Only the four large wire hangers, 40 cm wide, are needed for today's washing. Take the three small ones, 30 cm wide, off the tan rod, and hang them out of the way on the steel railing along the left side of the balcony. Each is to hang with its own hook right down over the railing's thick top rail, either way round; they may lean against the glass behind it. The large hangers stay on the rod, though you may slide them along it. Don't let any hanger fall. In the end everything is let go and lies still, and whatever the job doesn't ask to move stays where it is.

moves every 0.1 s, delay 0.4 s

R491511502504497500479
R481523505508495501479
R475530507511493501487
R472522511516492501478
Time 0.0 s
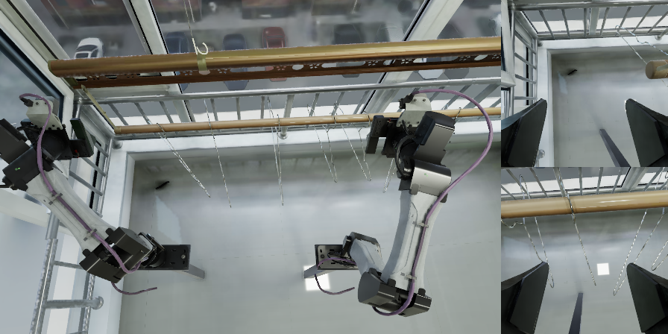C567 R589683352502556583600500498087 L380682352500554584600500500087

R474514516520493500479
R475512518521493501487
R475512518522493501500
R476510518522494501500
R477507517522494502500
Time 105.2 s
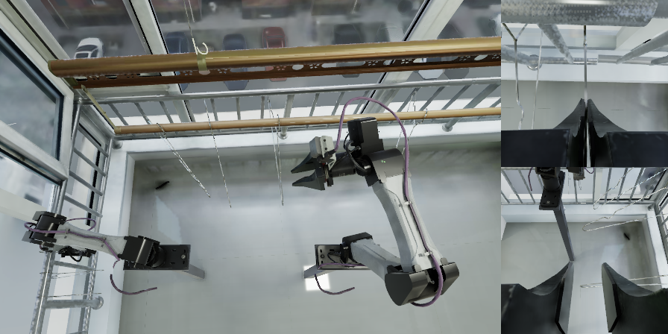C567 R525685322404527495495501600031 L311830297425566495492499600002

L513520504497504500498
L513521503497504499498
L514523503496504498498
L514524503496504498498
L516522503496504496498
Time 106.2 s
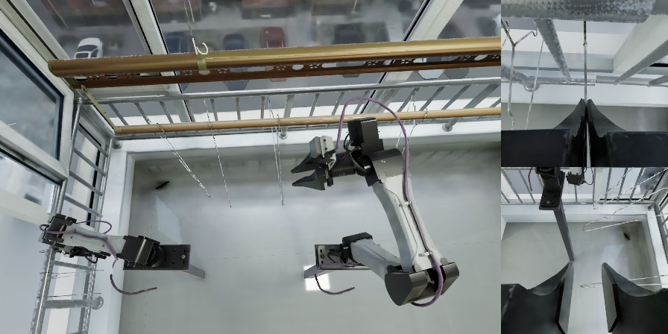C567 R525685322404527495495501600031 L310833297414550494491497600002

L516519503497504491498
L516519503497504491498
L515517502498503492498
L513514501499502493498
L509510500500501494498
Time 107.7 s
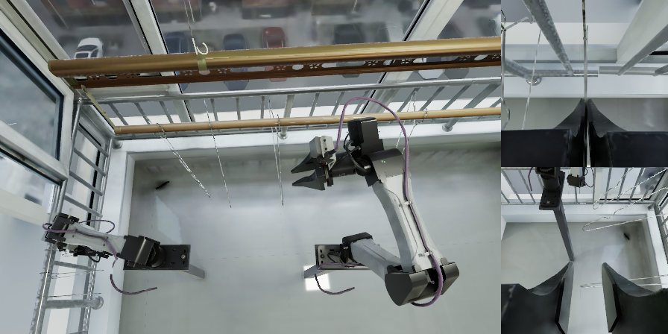C567 R525685322404527495495501600031 L314838298417555494494501600005

L476479503502498512500
L476479503502499512500
L482470504502499512500
L488462504502499511500
L498450502502499509500
L499438502502499508500
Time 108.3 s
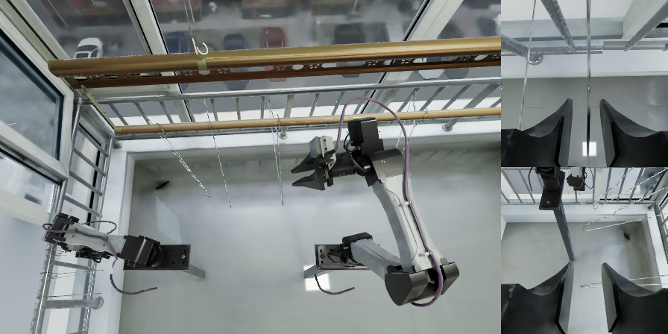C567 R525685322404527495495501600031 L320843297423564495496504600030

L494426498502499510507
L491420494503499511507
L493420487503499511508
L497424483502500510500
L499427479502501509507
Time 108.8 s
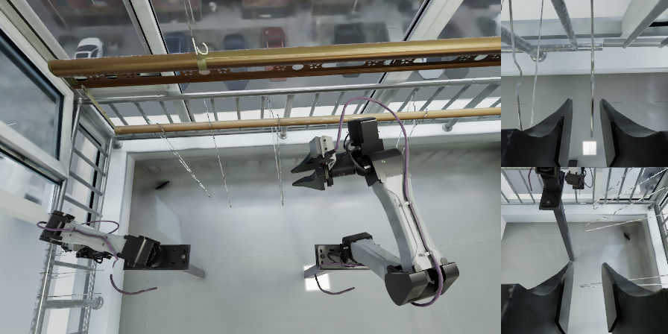C567 R525685322404527495495501600031 L325834296423564495496504600031

L500428479501503508505
L500428479501504509506
L501429479501505509500
L504433479501506507506
L508435479500506506505
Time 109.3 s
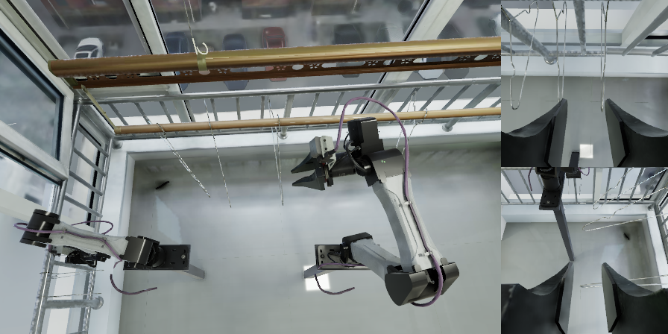C567 R525685322404527495495501600031 L329809289421561493493502600043

L507457488499506503500
L505479497499506501500
L505499504499506498500
L507503505499505497500
L504501504499504499500
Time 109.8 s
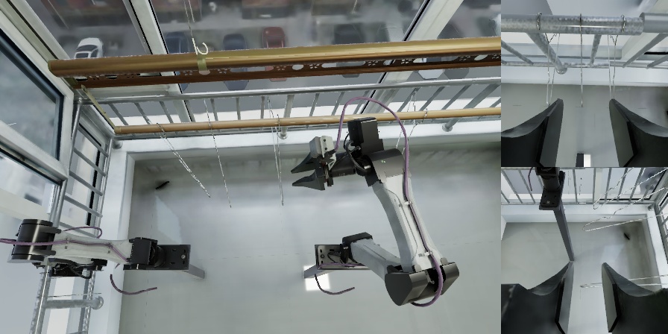C567 R525685322404527495495501600031 L332782278416554493492499600051

L504499503499504499500
L502498502
L500498501
L498496501
L497495500
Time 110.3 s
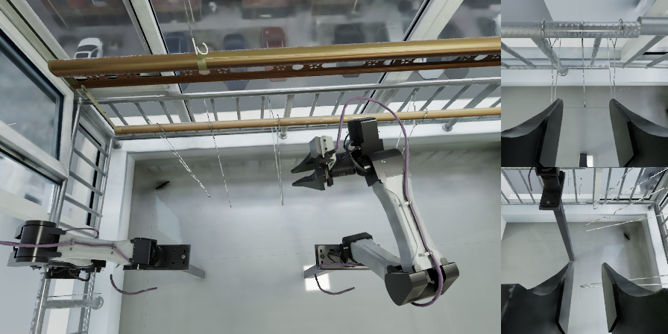C567 R525685322404527495495501600031 L333780278417555496495500600051

L497495500
L498496499
hold
hold
hold
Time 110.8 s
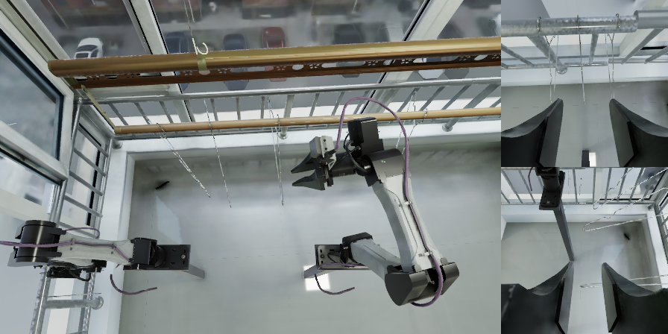C567 R525685322404527495495501600031 L333780278417556498498500600051

hold
hold
hold
hold
hold
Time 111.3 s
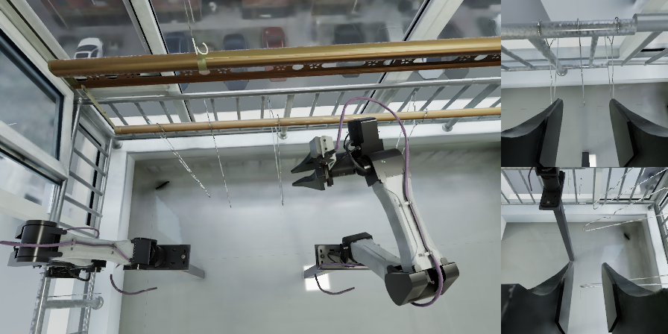C567 R525685322404527495495501600031 L333779278417555498498500600051

hold
hold
hold
hold
hold
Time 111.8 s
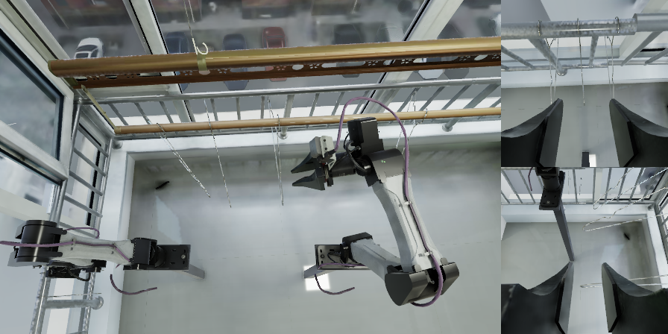C567 R525685322404527495495501600031 L333779278417555498498500600051

done
